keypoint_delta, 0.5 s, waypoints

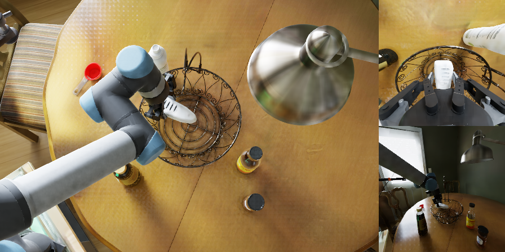R -59 1158 340, 22 97 -8, 43 -2 90, 50. Camera 1282, 0 97 24, 100 0 0

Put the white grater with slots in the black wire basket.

R548570508531498545485500477
